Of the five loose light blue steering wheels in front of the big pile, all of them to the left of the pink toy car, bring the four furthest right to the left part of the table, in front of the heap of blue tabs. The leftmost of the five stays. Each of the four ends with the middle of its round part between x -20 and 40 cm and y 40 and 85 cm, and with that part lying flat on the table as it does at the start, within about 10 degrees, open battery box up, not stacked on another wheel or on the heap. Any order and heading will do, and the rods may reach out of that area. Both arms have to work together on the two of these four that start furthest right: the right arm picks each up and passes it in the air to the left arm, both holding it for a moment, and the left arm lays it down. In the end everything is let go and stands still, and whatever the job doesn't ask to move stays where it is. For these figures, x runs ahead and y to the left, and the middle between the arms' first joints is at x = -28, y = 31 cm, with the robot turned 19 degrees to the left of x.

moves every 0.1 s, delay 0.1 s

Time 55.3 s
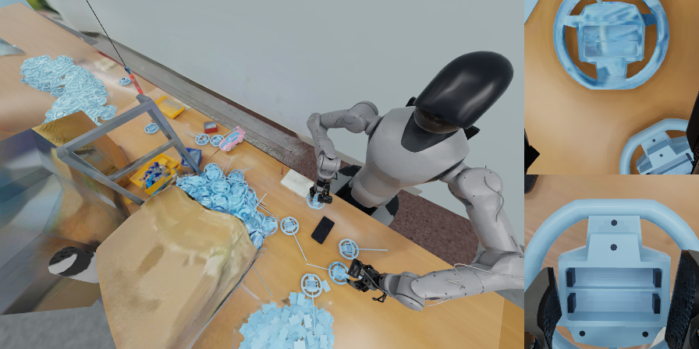C559 R580763358491588453402500520056e587716467 L602752270459587529552497585079e704683266

R533498478499491499490e496512478
R533499478499491499490e494511477
R530499479499491500490
R532499479499491500490
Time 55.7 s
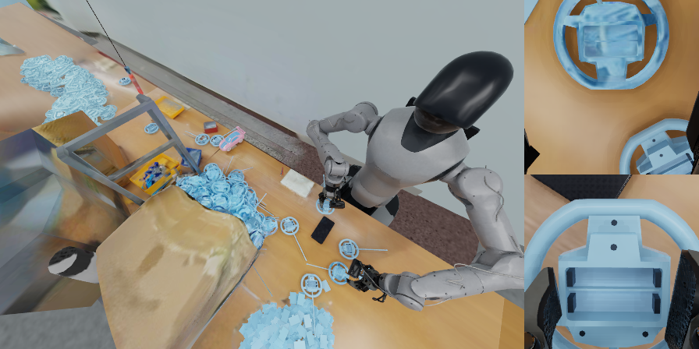C559 R593763350497588452400501508056e586722458 L602752270459587529552497585079e704683266

R532499478500491500490
R533499478500491500490
R532499478499491500490e496508471
R533499479499490499490e494505471
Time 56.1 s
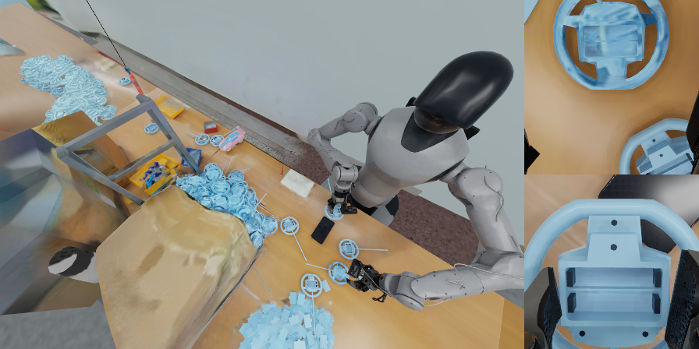C559 R605763342503588452400501496056e588727448 L602752270459587529552497585079e704683266

R531499479499490500490
R532502479499491500490
R532505479500492500490
R531511481500493500490e501504473
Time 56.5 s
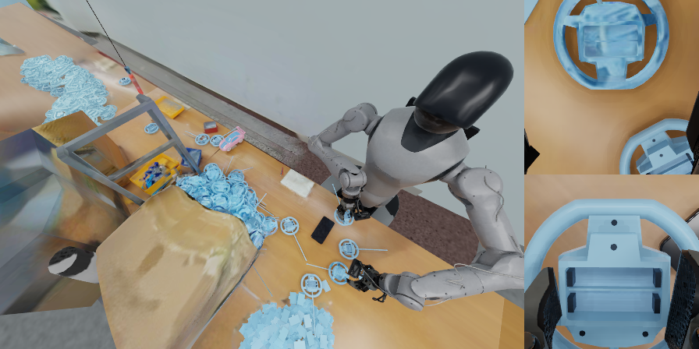C559 R619765333510588453402501482056e588730436 L602752270459587529552497585079e704683266

R529514481500494500490e500502476
R523522485500496500490
R520526487
R513524494
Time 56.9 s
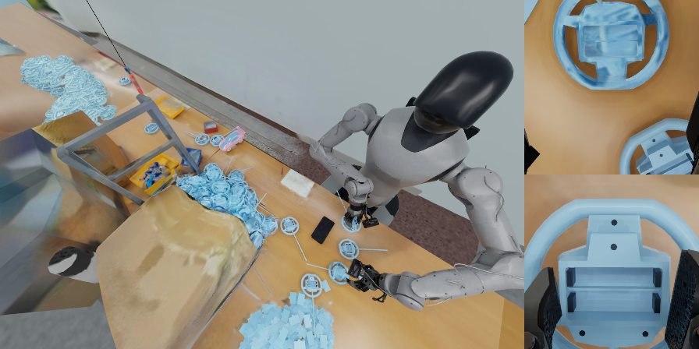C559 R628771327512587452403501477056e589731429 L602752270459587529552497585079e704683266

R509518498
R503513499
R502511500e496498498
R501506500500499500524e494498497
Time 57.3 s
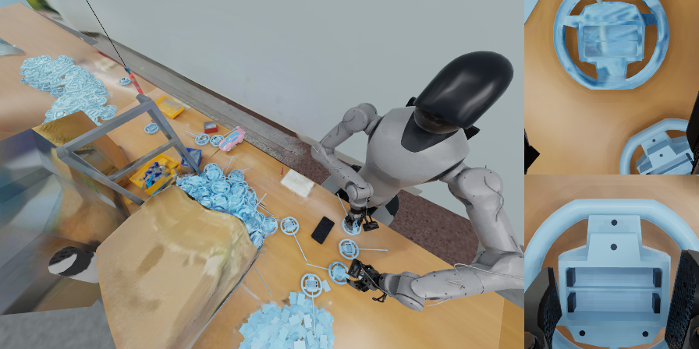C559 R631778326513587453403502477056e591732428 L602752270459587529552497585079e704683266

R499502500500499501524
R499500500500499501522
R500500500500500500506
R500488500
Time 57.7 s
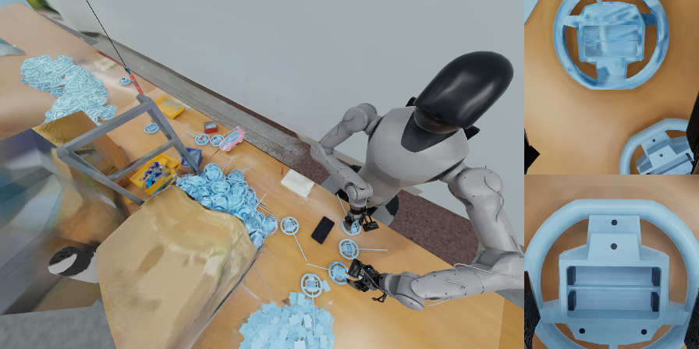C559 R631778326513587453403501476079e590731428 L602752270459587529552497585079e704683266

R500477500
R497468498e488495489
R494466497e485493488
R486469498
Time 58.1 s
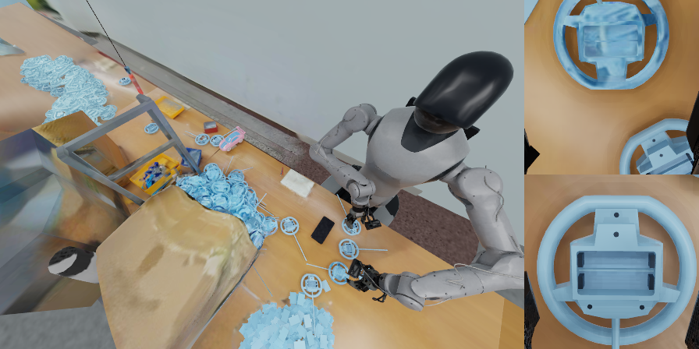C559 R630768326513588454403502476079e587730426 L602752270459587529552497585079e704683266

R480472499
R475474500
R474474500e473483496
R475476500e470480495
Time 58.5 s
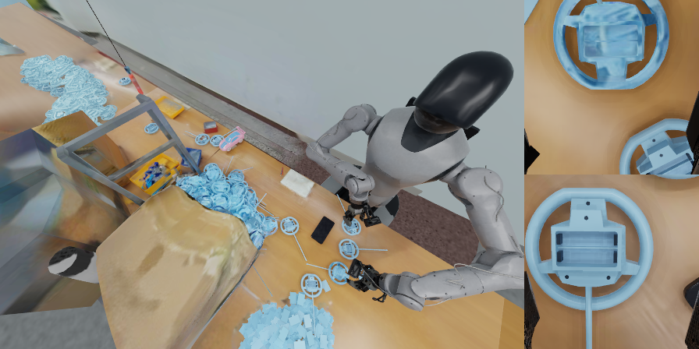C559 R624759327514587454403503476079e582727425 L602752270459587529552497585079e704683266

R474477499
R484487499
R493494498e493494498
Re495496498
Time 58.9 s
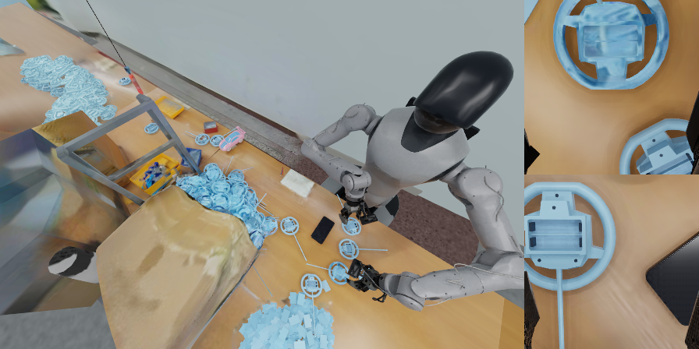C559 R617752327513587453403502476079e574722424 L602752270459587529552497585079e704683266

hold
hold
hold
hold
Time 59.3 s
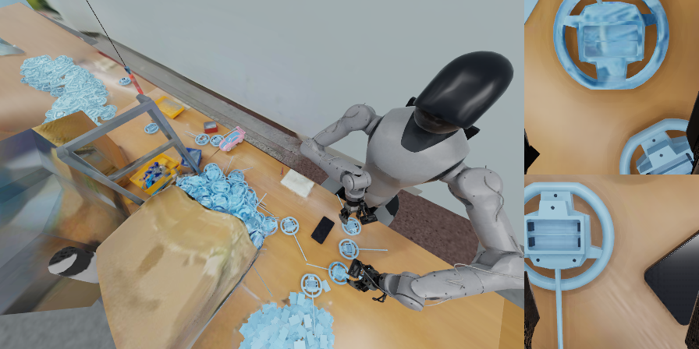C559 R616752327513587453403501476079e573721424 L602752270459587529552497585079e704683266

hold
hold
hold
hold
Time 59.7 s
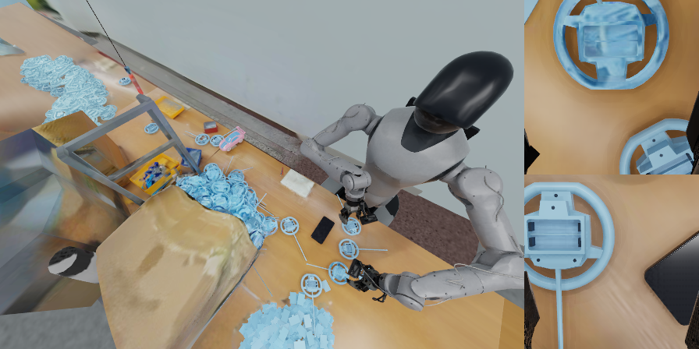C559 R616752327513587453403501476079e573721424 L602752270459587529552497585079e704683266

hold
hold
hold
hold
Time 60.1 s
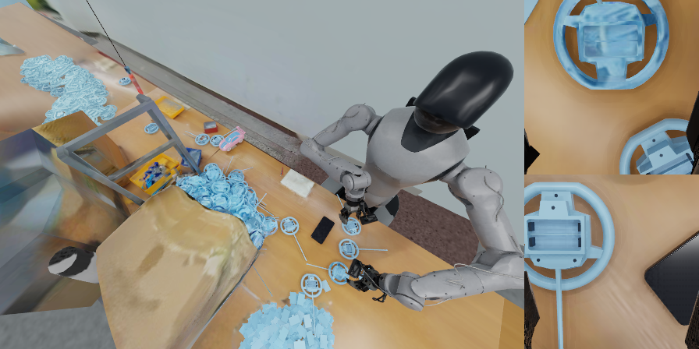C559 R616752327513587453403501476079e573721424 L602752270459587529552497585080e704683266

hold
hold
